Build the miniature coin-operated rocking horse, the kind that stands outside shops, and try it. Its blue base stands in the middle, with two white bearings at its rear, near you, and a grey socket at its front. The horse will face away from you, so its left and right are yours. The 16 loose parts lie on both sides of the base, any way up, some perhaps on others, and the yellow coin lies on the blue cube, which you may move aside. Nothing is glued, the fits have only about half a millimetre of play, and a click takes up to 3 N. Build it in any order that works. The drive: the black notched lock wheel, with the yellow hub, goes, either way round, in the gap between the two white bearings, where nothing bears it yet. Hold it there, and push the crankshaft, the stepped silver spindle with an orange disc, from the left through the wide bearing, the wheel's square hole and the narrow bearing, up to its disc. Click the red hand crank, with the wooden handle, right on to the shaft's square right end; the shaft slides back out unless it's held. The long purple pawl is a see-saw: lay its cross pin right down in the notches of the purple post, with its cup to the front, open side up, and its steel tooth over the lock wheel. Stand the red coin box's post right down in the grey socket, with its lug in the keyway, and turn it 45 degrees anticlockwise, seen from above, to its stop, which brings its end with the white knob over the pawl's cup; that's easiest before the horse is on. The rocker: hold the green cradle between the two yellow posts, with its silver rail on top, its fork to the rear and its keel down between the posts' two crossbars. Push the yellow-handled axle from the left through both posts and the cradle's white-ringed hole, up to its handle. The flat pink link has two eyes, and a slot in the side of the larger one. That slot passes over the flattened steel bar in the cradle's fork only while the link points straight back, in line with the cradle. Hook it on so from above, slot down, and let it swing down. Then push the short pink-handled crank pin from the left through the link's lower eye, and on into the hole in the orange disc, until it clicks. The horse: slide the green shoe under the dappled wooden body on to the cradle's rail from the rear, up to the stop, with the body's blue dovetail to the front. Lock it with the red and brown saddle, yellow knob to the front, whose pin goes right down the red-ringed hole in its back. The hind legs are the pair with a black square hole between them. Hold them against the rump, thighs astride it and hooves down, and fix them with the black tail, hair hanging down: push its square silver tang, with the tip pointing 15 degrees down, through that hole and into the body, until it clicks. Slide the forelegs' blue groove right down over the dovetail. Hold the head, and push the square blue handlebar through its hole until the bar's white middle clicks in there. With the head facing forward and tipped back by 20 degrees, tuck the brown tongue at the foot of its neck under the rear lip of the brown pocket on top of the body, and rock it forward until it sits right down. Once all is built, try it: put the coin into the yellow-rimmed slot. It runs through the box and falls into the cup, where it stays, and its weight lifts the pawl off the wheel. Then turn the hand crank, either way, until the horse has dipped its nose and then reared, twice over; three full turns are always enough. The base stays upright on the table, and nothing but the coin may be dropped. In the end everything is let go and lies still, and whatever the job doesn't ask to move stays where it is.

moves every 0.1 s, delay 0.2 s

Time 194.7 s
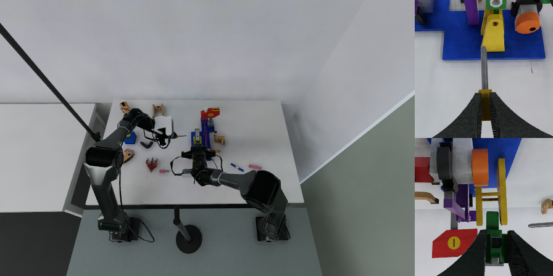C560 R494718364491556582400493494022 L465721379562578508510502401011

hold
hold
hold
R501500500
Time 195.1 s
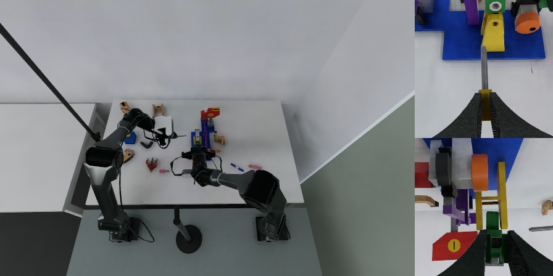C560 R494719365491556582400492494022 L465721379562578508510502401011

R503500501
R504500501
R505499501
R504499502
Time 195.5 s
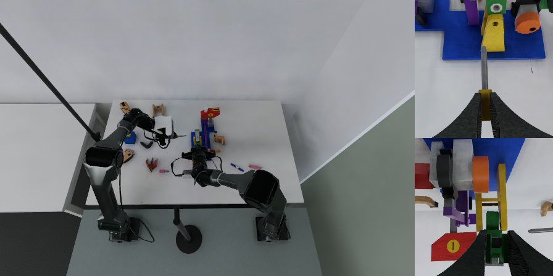C560 R494719364490556582400493493022 L465721379562578508510502401011

R504498502
R504497503
R504497503
R503498503500502500490
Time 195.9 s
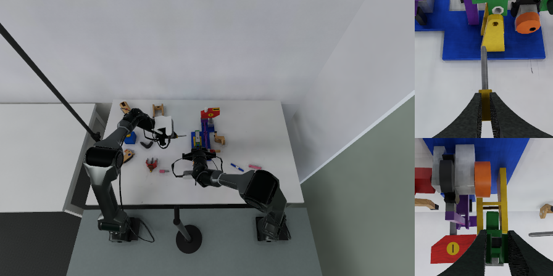C560 R494720364490557582401494492022 L465721379562578508510502401011

R503499502500502498490
R503499502
R503498502
R502498503
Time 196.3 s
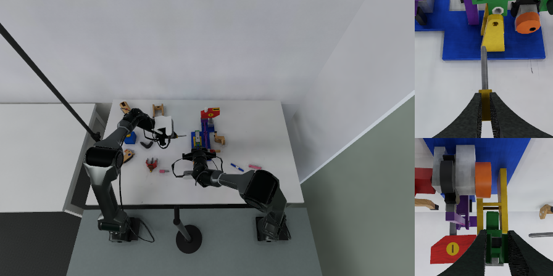C560 R494721364490557582401495491022 L465721379562578508510502401011

R503498503
R503497503
R503497502
R503497502
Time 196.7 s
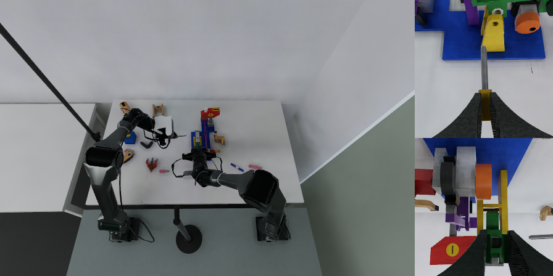C560 R494721364490557581400495492022 L465721379562578508510502401011

R503498502
R503499501
R502499501
R502499501
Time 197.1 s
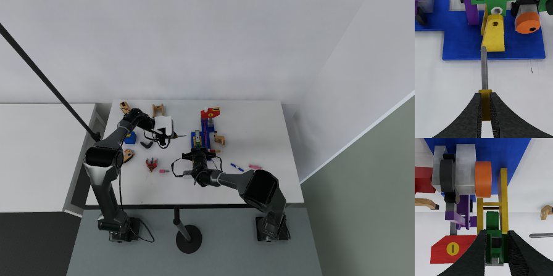C560 R494720364491557582400495492022 L465721379562578508510502401011

R502499501
R502500501
R502500501
R502500501
R502500501
R502500501
R502500501
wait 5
R500502500
R498505500500500499490
R497505500
R497507500500500498490
R498509500
R498508499
R498506499
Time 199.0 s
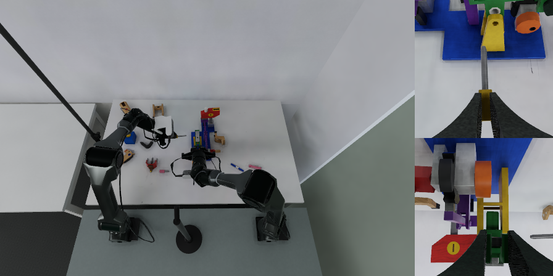C560 R494721365493556582400497493022 L465721379562578508510502401011

R498505498
R498505498
R498505498
R498505498
R498504498
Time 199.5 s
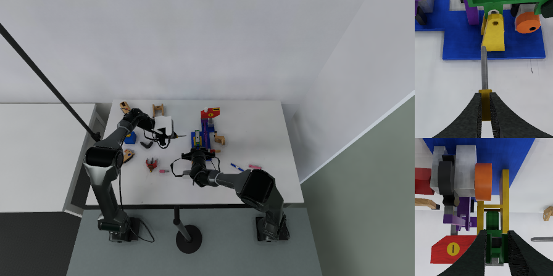C560 R494722365493556582400497493022 L465721379562578508510502401011

R498503498
R498502498
R498502498
R499502498
R499502498
R499501498
R499501499
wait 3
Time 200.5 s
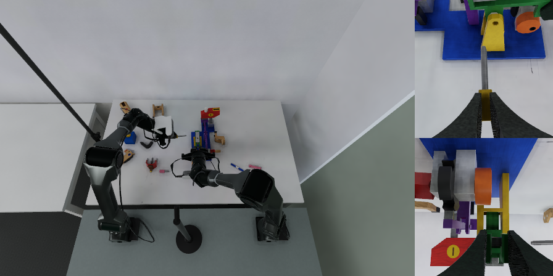C560 R494723365493557582400497493022 L465721379562578508510502401011

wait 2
L504502497499500501490
L507503495499501502490
L509504494
L508505494498501502490
L506505496
L506505497
L506504498499500502490
